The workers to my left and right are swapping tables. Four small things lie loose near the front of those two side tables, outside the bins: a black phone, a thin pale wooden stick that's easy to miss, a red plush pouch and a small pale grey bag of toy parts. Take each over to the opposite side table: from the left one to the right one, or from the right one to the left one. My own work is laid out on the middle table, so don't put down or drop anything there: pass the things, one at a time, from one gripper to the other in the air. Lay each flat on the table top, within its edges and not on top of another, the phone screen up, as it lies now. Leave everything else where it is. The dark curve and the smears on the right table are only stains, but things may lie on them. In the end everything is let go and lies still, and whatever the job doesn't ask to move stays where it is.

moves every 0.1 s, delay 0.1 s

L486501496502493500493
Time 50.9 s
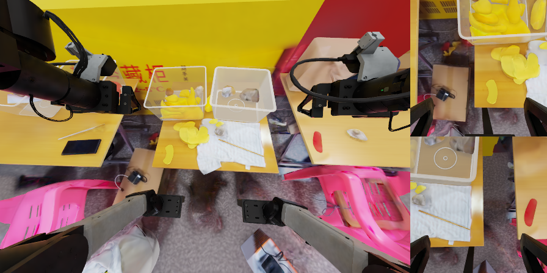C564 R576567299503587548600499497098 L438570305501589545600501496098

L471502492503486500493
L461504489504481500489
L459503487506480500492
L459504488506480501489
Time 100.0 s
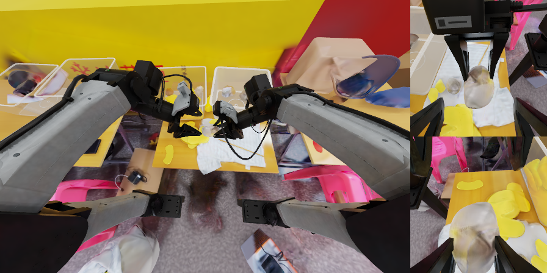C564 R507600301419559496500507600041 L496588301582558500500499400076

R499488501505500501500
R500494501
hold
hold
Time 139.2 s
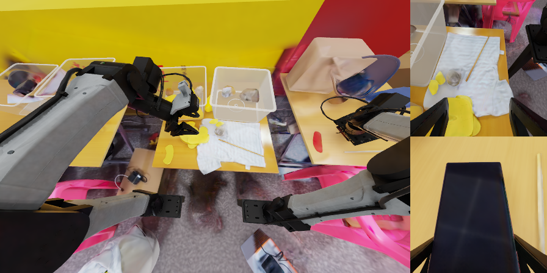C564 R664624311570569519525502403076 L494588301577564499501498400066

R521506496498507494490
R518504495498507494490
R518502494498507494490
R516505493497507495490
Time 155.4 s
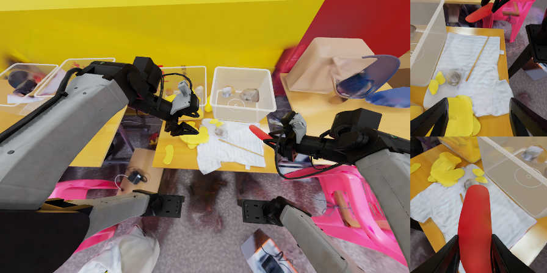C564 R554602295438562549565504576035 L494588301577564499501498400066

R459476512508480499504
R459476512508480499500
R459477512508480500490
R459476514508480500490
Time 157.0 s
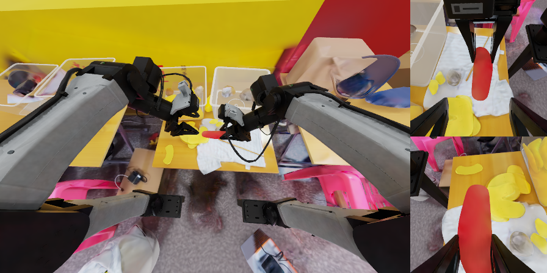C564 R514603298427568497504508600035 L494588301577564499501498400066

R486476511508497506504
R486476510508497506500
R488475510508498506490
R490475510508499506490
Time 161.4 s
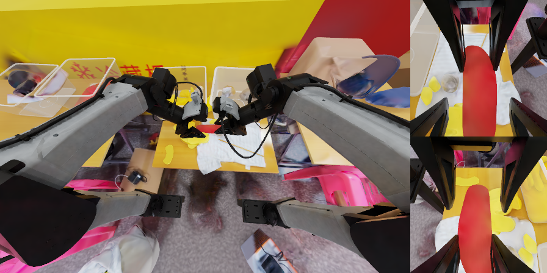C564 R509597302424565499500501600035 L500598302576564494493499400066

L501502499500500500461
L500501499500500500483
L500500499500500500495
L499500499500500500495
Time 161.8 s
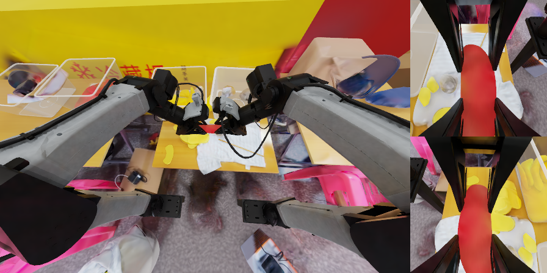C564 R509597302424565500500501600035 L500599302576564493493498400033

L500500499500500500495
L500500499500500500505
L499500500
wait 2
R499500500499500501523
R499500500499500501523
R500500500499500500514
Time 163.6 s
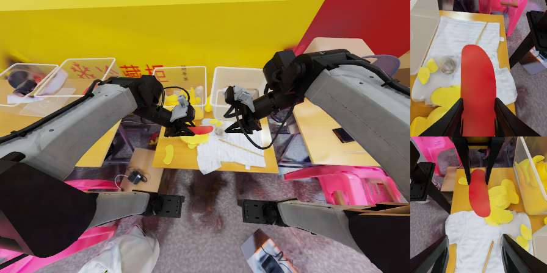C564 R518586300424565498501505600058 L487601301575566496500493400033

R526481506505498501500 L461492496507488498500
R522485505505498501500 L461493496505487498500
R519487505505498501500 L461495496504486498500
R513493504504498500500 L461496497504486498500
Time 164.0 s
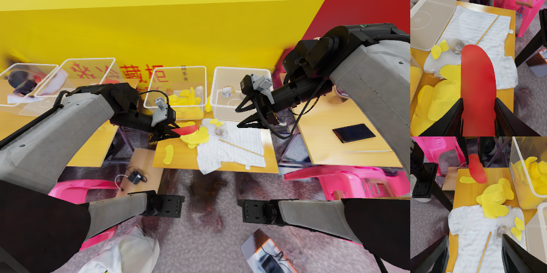C564 R526579301424565498501504600058 L473601300575566509516495401033

R508497504503498500500 L461496497505486499500
R504501502 L461496498505487499500
R503502502 L462497498505487499500
R503502502 L461498499505487500500
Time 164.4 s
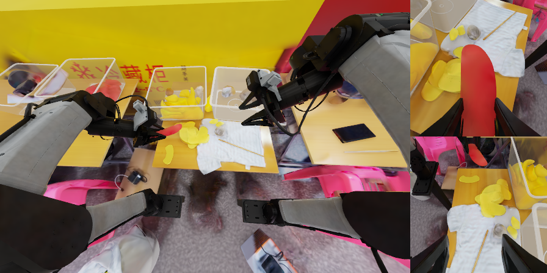C564 R528578301424565499500501600058 L458601299572566523534495406033

R503502502 L461498499505486500500
R503503502 L461499499504486500500
R502502501 L460500499503486500500
L460502500502486499500
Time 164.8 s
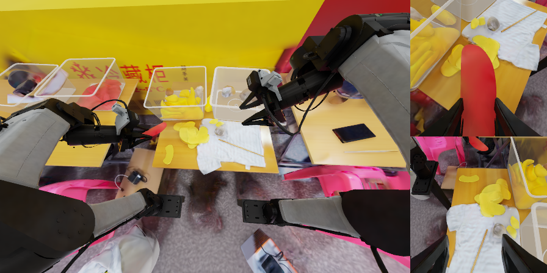C564 R528578302424565499499501600058 L444601299566565537551497414033

L459502502502486499500
L458501503502486500500
L456500504503485501500
L453499506504485502500
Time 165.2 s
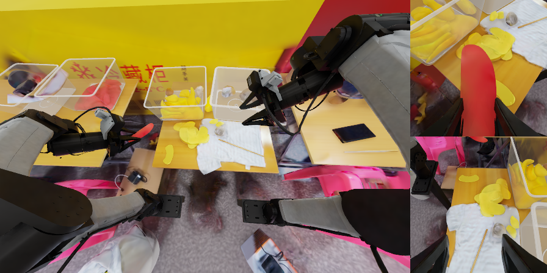C564 R529578302424565499499501600058 L431604297560565547565494424033

L452498507504484502500
L452498507503484502500
L453498507502483501500
L453499507502483500500
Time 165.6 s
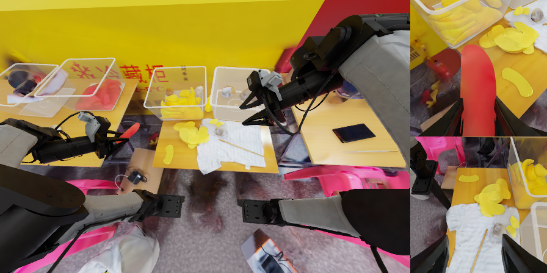C564 R529578302424565499499501600058 L417606298550565557577497436033

L453500507502482499500
L452500506502482499500
L452499506502481499500
L452500507502481498500
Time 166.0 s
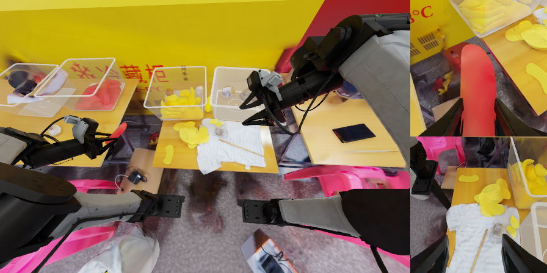C564 R529578302424565499499501600058 L405608299540566564586499448033

L453500506501481498500
L454502506501481497500
L453503505501481497500
L453505505501481497500
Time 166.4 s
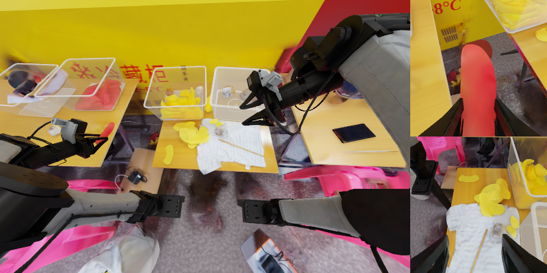C564 R529578302424565499499501600058 L389612301525565571594500467033

L453506504500480497500
L453508504500480497500
L453510503500480497500
L455515502499482497500
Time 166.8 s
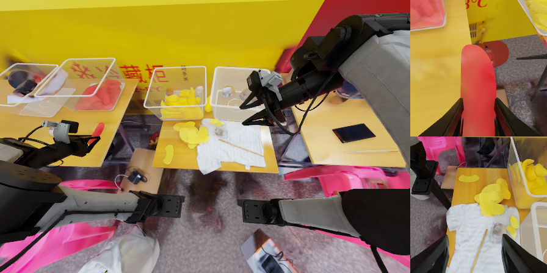C564 R529578302424565499499501600058 L375616303511564576599501484033

L459516501499485497500
L469511500499489497500
L475511500500493499500
L477510501501495501500
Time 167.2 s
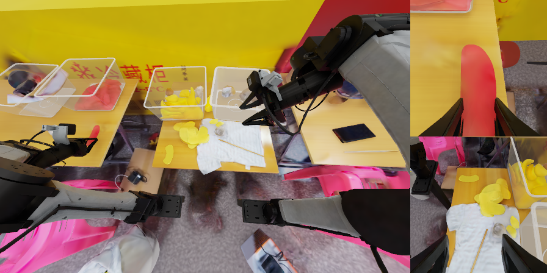C564 R529578302424565499499501600058 L366622303504565576600497497033

L478512501501497501500
L482507500
L485505500
L486503501501498503500
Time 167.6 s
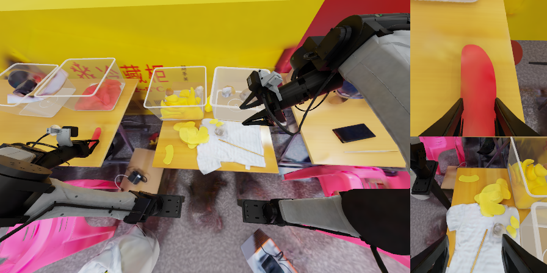C564 R529578302424565499499501600058 L364628304504565576600495499033

L487504500501498503500
L490507499
L492509498
L494512498
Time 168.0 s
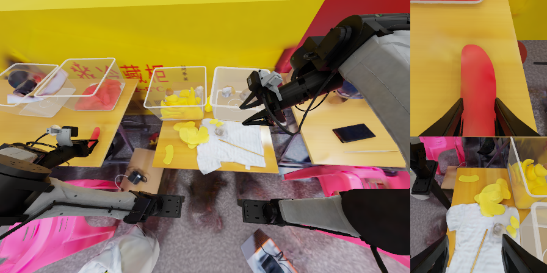C564 R529578302424565499499501600058 L362628304502564576600499499033

L495513497
L497512496499498498500
L497509496499498498500
L497506496
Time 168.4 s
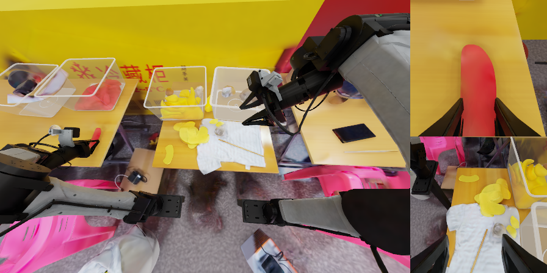C564 R529578302424565499499501600058 L361630305502564577600499499033

L497506497
L496506496
L496506496
L497505497
L498504498
L499504498499499499527
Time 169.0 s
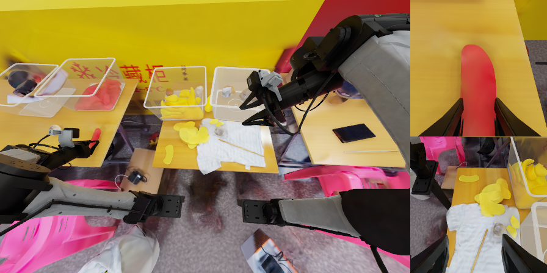C564 R529578302424565499499501600058 L360631304501564577600499499033

L499504498499499499527
L499504498499499499514
L499504498
L500504498
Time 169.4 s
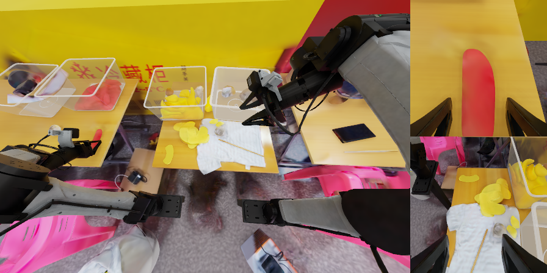C564 R529578302424565499499501600058 L360631304501564577600498500059

L500504498
L500504499
L500504499
L500503499
L501503499
L501503499
L501503499
L501503499
L501503499
L501503499
L501502499
L501502499
L501503499
L501502499
L500478499503500505500
L500454500506500510500
L502435498509500513500
L503416499513501517500
L502424504513503516500
L512432501512504512500
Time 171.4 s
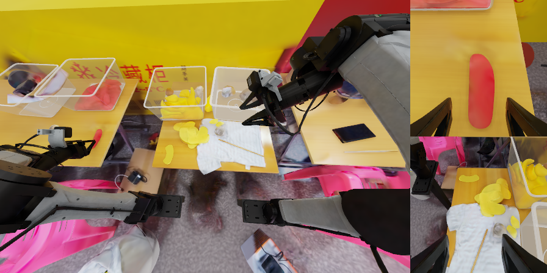C564 R529578302424565499499501600058 L359621301493563578600506504059

L522440497510505509500
L530439491510505508500
L533436489510506510500
L525447495510507510500
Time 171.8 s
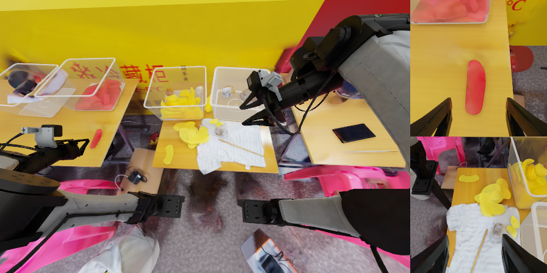C564 R529578302424565499499501600058 L365612297491562578600507507059

L515458502510508510500
L510467507509508509500
L510470507509507508500
L509470508508507508500
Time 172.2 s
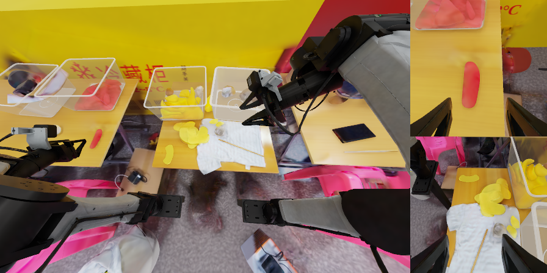C564 R529578302424565499499501600058 L367607295490560579599508506059

L509469508508507508500
L507470507508506508500
L505477506506505506500
L503486505504503503500
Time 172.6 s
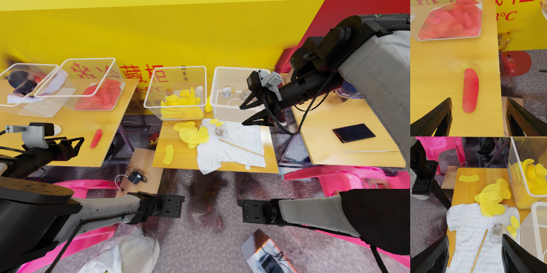C564 R529578302424565499499501600058 L369602296490556582599513503059

L500493503
L499495502
L498496501
L498497501
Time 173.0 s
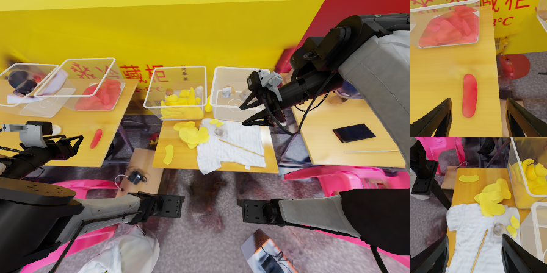C564 R529578302424565499499501600058 L370601296491554584599514501059

L498497501
L499499501
hold
hold
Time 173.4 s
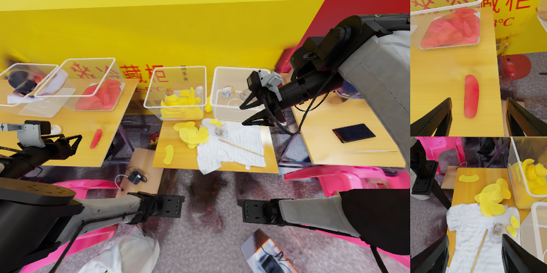C564 R529578302424565499499501600058 L369600296491553584599515501059

hold
hold
hold
hold
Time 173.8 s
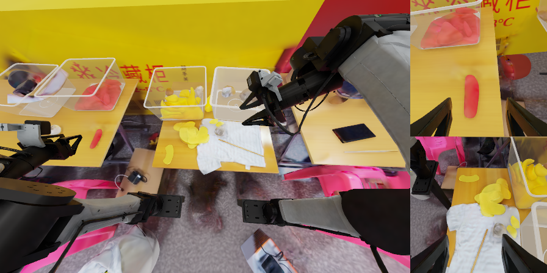C564 R529578302424565499499501600058 L369600296491553584599515501059

hold
hold
hold
hold
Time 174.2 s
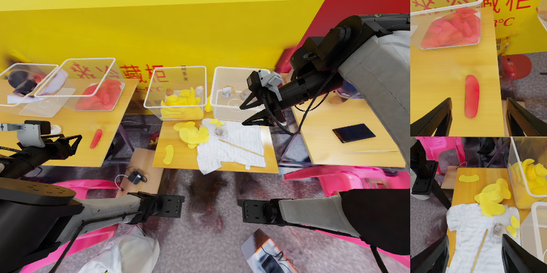C564 R529578302424565499499501600058 L369600296491553584599515502059

hold
hold
hold
hold
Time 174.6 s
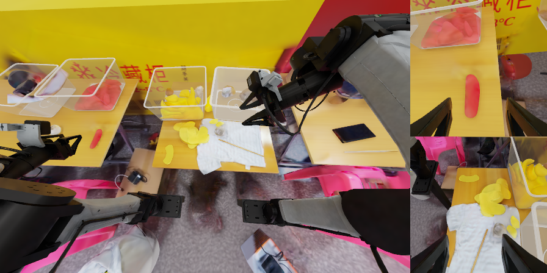C564 R529578302424565499499501600058 L369600296490553584599515502059

done
